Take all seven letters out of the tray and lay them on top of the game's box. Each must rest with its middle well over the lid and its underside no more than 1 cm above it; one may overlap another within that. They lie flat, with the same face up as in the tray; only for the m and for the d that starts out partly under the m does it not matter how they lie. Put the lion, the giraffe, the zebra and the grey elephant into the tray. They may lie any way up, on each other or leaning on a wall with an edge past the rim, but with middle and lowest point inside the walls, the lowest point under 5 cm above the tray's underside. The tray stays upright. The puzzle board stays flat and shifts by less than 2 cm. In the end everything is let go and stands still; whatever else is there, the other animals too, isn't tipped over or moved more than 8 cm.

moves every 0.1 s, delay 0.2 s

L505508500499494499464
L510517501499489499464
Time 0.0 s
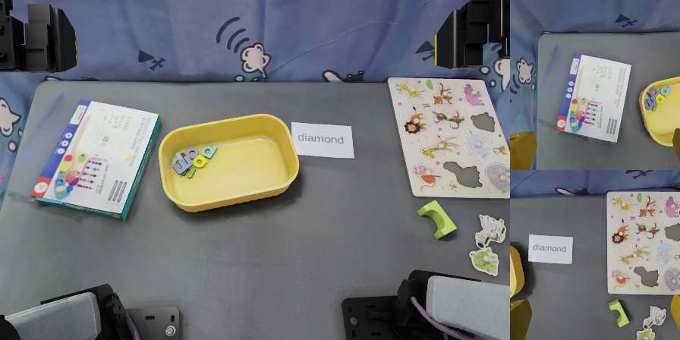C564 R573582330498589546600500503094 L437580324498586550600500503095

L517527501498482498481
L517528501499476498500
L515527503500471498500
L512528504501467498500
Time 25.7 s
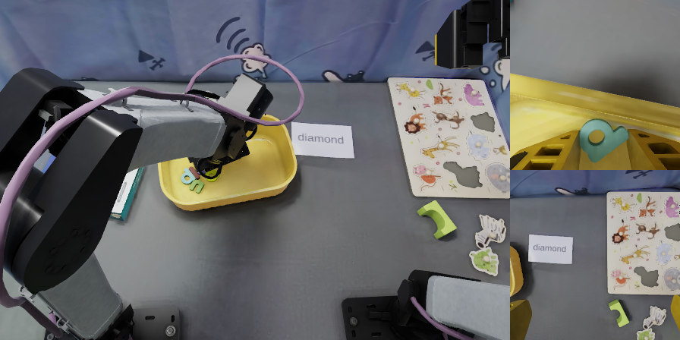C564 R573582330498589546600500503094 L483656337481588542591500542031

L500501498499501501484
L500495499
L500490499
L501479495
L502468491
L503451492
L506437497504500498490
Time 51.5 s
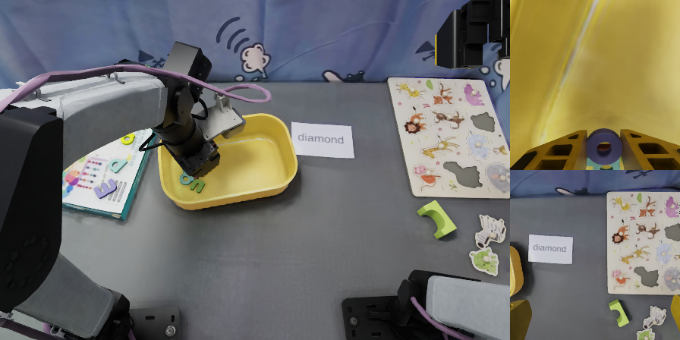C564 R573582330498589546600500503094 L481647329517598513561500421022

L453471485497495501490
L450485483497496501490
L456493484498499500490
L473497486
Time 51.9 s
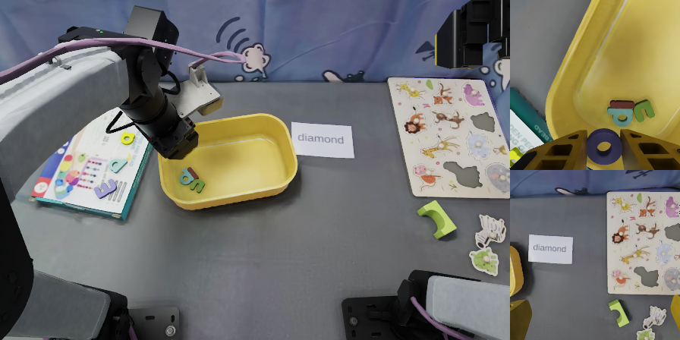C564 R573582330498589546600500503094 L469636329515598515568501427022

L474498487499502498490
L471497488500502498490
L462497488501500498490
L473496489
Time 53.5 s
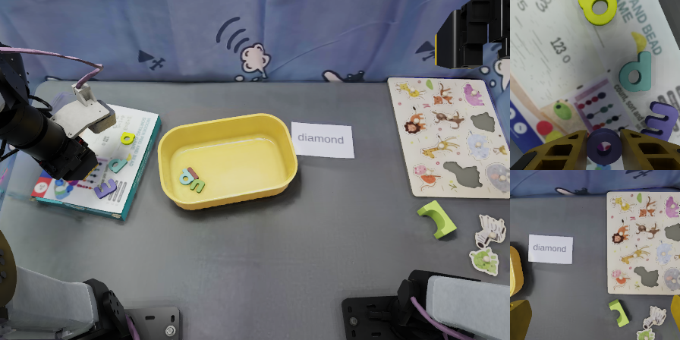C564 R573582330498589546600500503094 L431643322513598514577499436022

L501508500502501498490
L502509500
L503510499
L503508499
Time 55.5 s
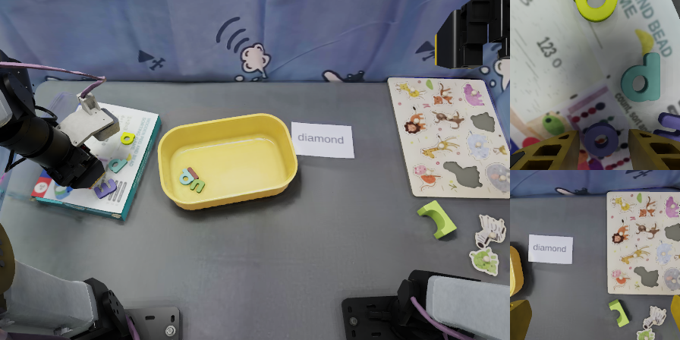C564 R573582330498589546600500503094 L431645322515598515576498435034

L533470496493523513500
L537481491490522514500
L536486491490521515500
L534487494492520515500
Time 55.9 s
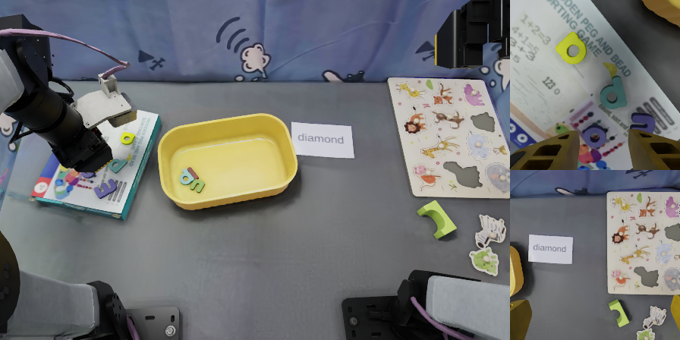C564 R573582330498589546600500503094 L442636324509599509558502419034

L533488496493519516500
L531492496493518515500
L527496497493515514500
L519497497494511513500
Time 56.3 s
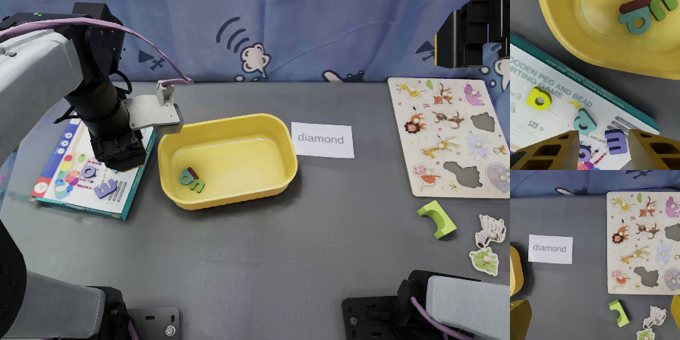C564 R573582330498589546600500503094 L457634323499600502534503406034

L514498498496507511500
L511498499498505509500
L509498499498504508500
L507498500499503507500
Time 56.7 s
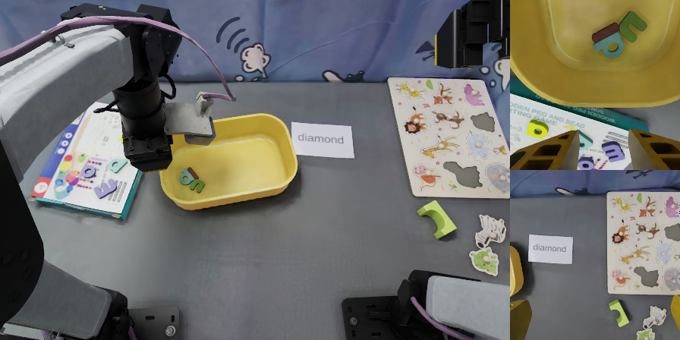C564 R573582330498589546600500503094 L464635322491600498522500402034

L506498501499502507500
L506497501499502506500
L507497501500502506500
L507497501500502505500
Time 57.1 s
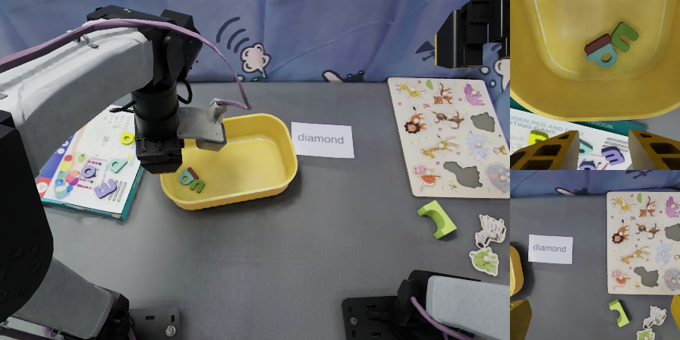C564 R573582330498589546600500503094 L467636322487599497518499402034

L505497500500501505500
L502497501500500505500
L499496501500500504500
L498496501500500504500
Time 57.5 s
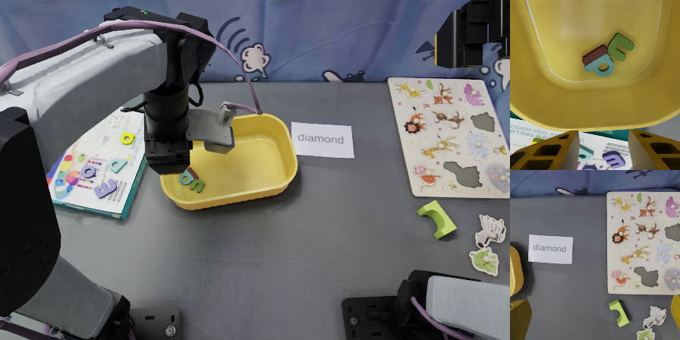C564 R573582330498589546600500503094 L470636321486599497515499401034

L498495501500500504500
L498495501500500504500
L499496501500499503500
L499498499
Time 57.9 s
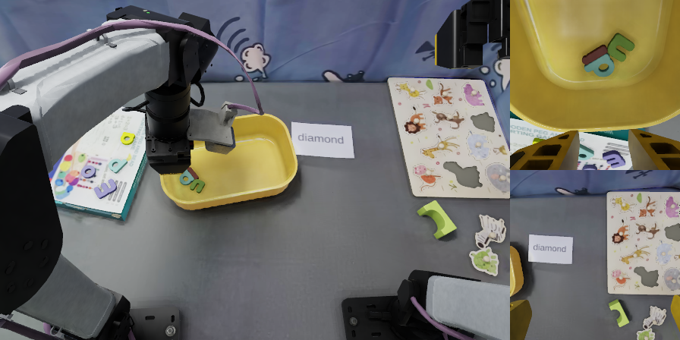C564 R573582330498589546600500503094 L469635322485599497515499401034

hold
hold
hold
hold
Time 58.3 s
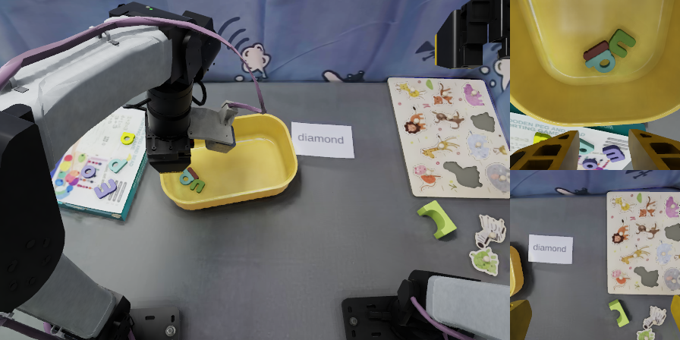C564 R573582330498589546600500503094 L469635322483598496516499401034

hold
L501510501500500501510
L502521501500500502510
L502533502500500504505
L501538501500499504500
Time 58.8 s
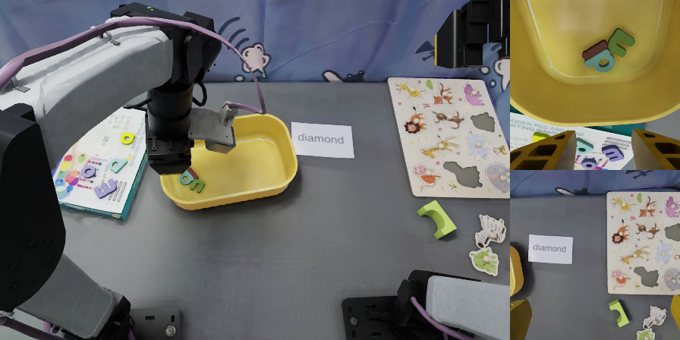C564 R573582330498589546600500503094 L469636322482598496516499401043

L501534504501499504500
L501528505503498502500
L501524506503499501500
L500521504503499501500
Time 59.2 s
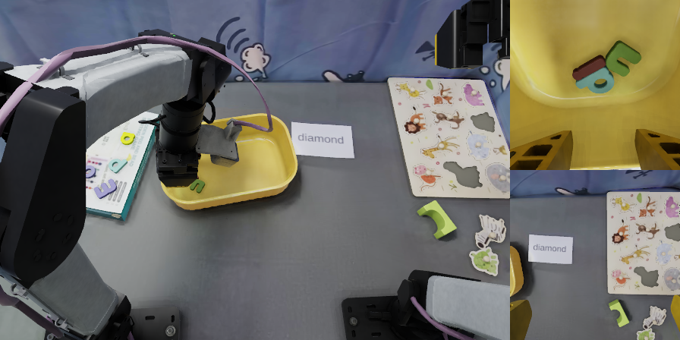C564 R573582330498589546600500503094 L470647321477597493516497401043

L500519503
L500515502
L500514501
L500513501
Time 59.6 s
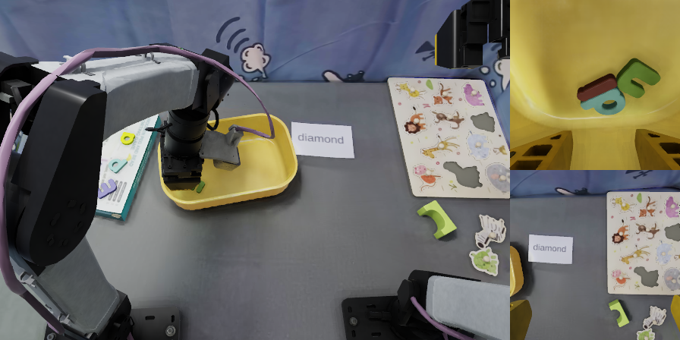C564 R573582330498589546600500503094 L470651322476597494517498401043

L500514500
L500514500
L500512499
L499509499
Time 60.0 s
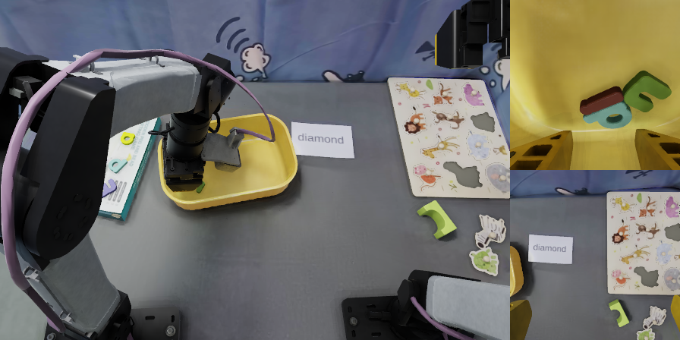C564 R573582330498589546600500503094 L470654323477597495517499401043

L499507498
L498506498
L498505498
L498505497
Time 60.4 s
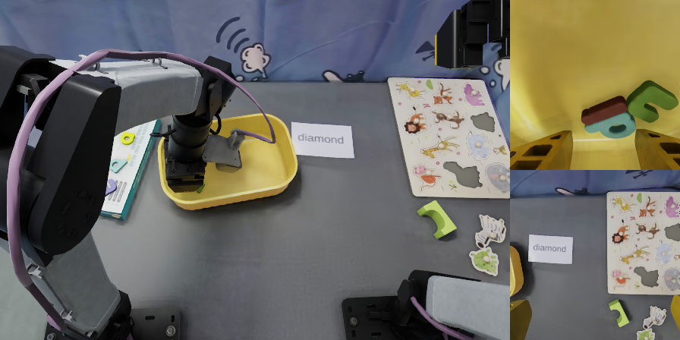C564 R573582330498589546600500503094 L471655323477597496517500401043

L498505498
L498504498
L499502500
hold
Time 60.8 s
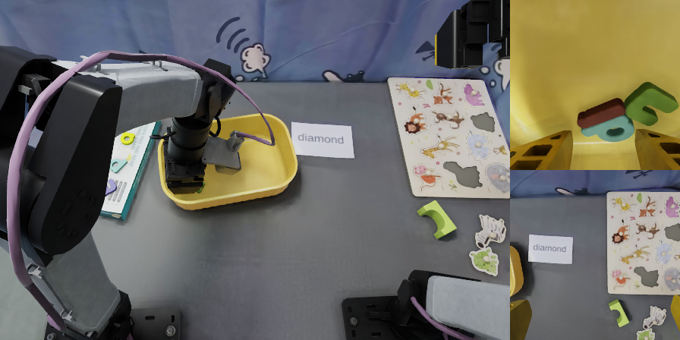C564 R573582330498589546600500503094 L470656322476597495517499401043

hold
hold
hold
hold
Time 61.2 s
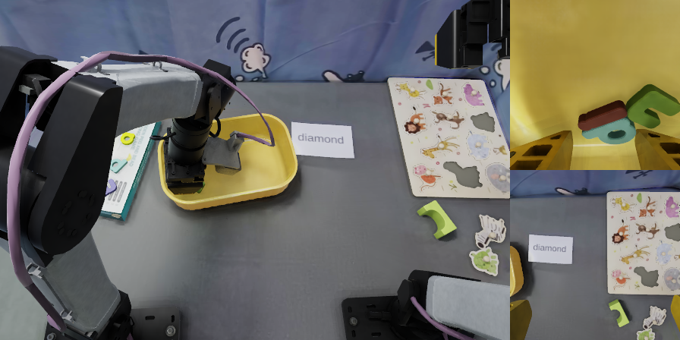C564 R573582330498589546600500503094 L470656323477597496517500401043

L500500499499500500471
L500500499499500500471
L500500499499500500484
L500500499499500500484
L500500499499500500484
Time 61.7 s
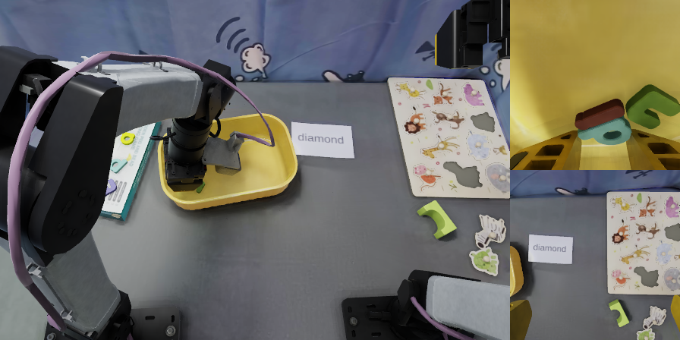C564 R573582330498589546600500503094 L470656322477597496517500401031

L501495499
L501490499
L505481500
L510473503
L514461505
L514453503
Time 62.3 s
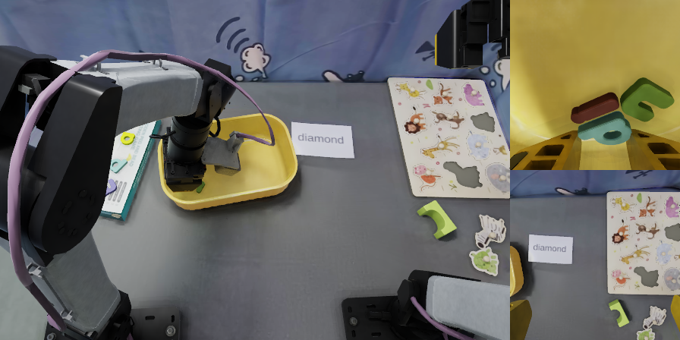C564 R573582330498589546600500503094 L471654323476597494517498401031

L499448502501496500490
L484445501501494500490
L468458501500493500490
L457473503500493500490
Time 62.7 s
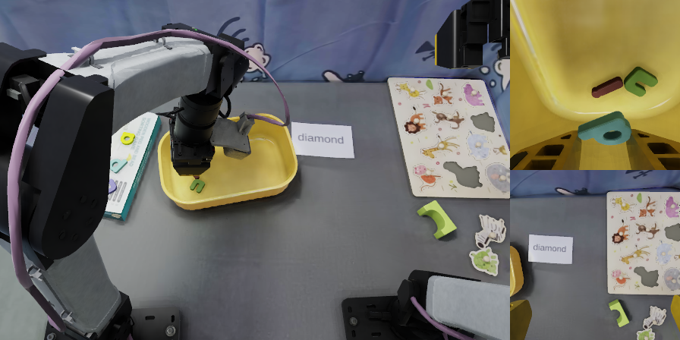C564 R573582330498589546600500503094 L474642325476597495517499401031

L454486504499494500490
L456491506500497500490
L457493508501498500490
L458494509502499500490
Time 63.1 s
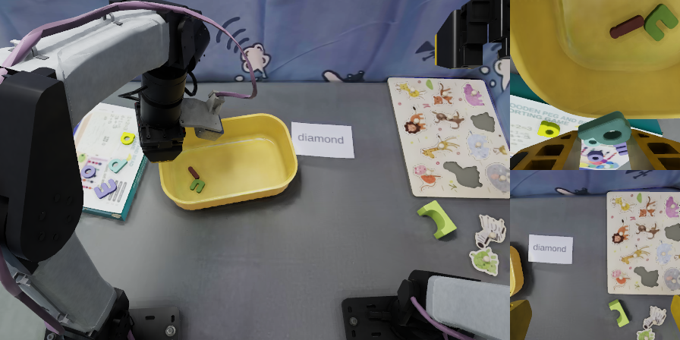C564 R573582330498589546600500503094 L460637327477597491528498404031

L457495511503499500490
L457496514504499500490
L461496515504499500490
L464501516504499500490
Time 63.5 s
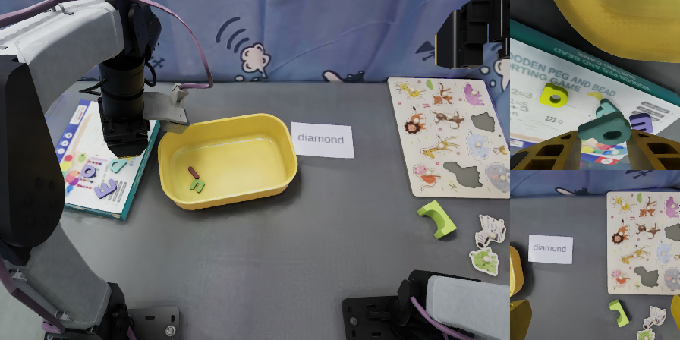C564 R573582330498589546600500503094 L445637329477597488533496406031

L468505516503500500490
L473506515503500500490
L481509514504500500490
L488509513505500501490
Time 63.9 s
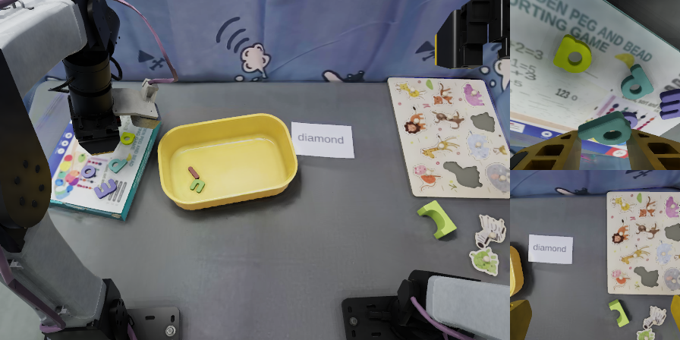C564 R573582330498589546600500503094 L435640331478597487536495407031

L493510511505500501490
L494511507503500501490
L495509504
L495508504
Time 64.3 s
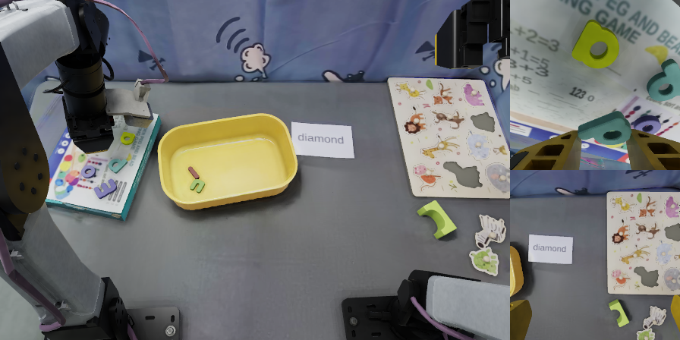C564 R573582330498589546600500503094 L433643333478597489536498407031

L495507503
L495508503
L496509503
L496507503
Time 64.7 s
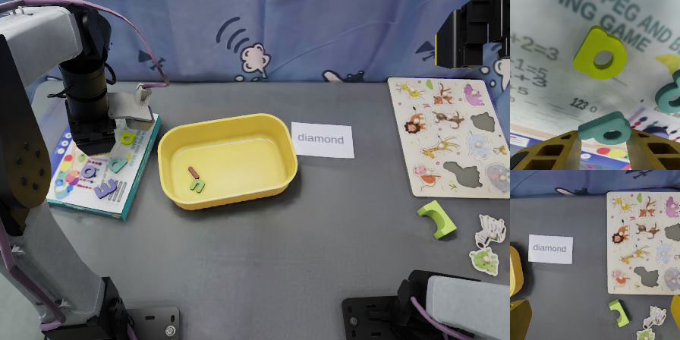C564 R573582330498589546600500503094 L433646333478597489536498407031

L496504503
L496501503
L496500502
L496500502
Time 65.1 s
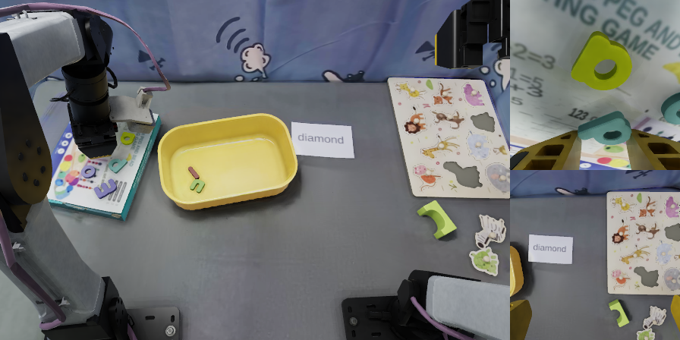C564 R573582330498589546600500503094 L433648334478597489536498407031

L497500501
L498500501
hold
hold
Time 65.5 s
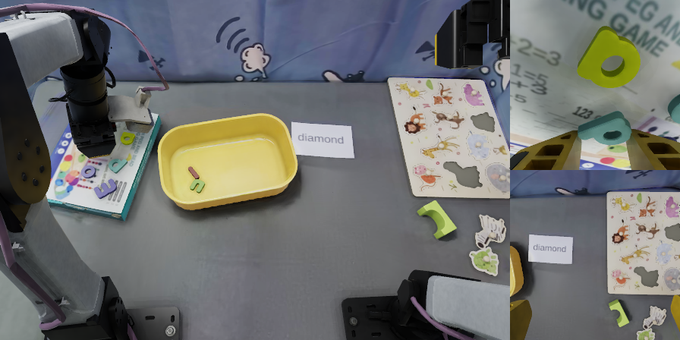C564 R573582330498589546600500503094 L432648334477597490536499407031

hold
hold
L500489500501499500514
L500478500501499500513
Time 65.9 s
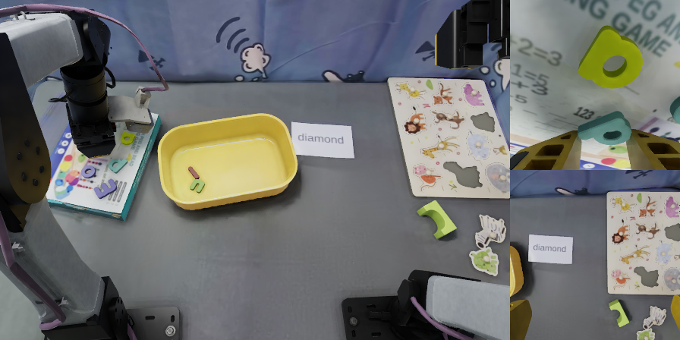C564 R573582330498589546600500503094 L432648334477597490536499407031

L502473499504491499511
L503468501507484498500
L508469499510478498500
L512471498511474497500
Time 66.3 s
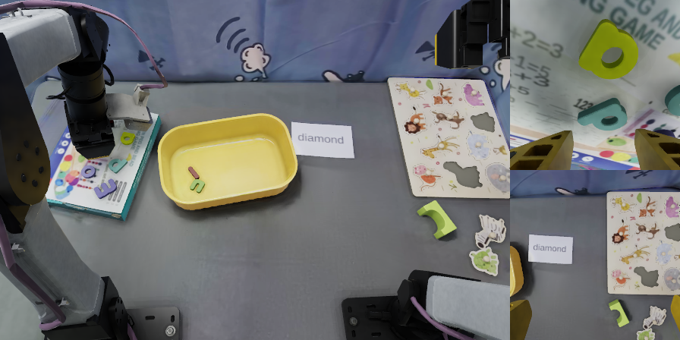C564 R573582330498589546600500503094 L431645334478597490540500408043

L518476497511472496500
L522479497512472495500
L524483497512472495500
L527486496511472495500
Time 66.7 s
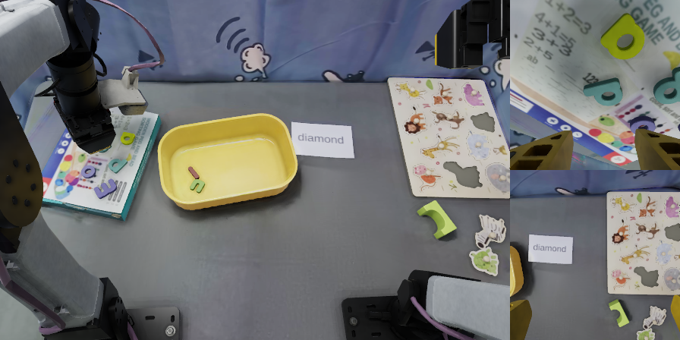C564 R573582330498589546600500503094 L433638333480598495561508421043

L528489496511472495500
L527491496512471495500
L526492497512471495500
L526491500514471496500
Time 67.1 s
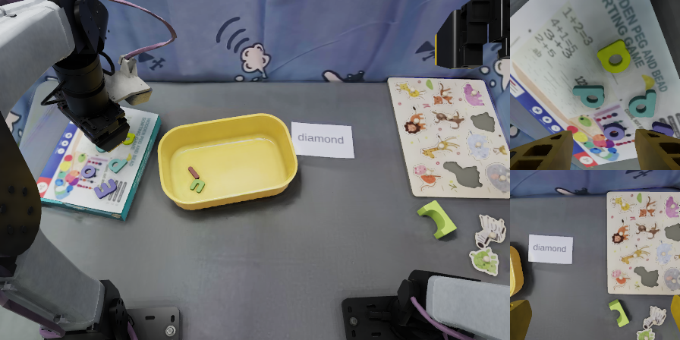C564 R573582330498589546600500503094 L439636331484599499579513440043

L526491502514471496500
L526491502515470496500
L525491502515470495500
L524491502515470495500
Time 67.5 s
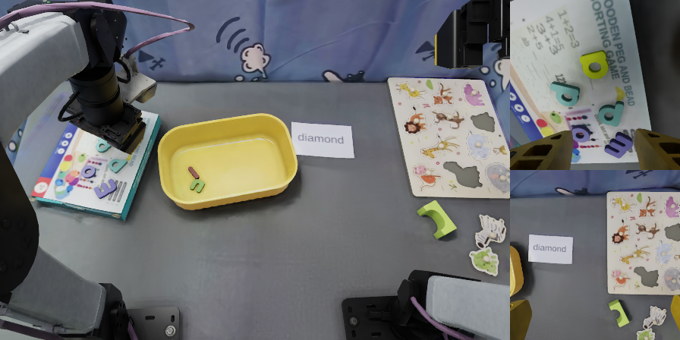C564 R573582330498589546600500503094 L446635329485599504591516463043

L523491503515470495500
L524491503515470496500
L524492503515470496500
L523493503515470496500
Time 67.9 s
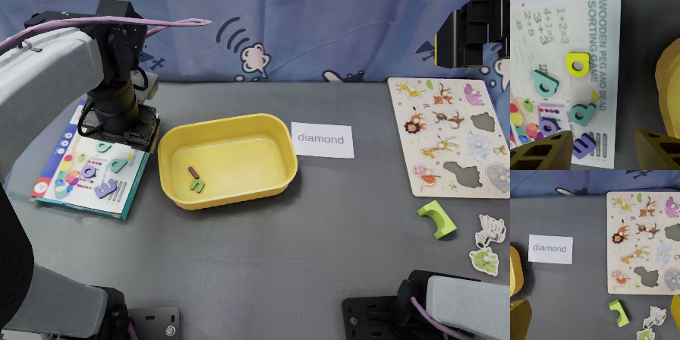C564 R573582330498589546600500503094 L453635328486598511598515489043

L520493502515470497500
L519494503515469497500
L519494503515469497500
L519495503516469497500
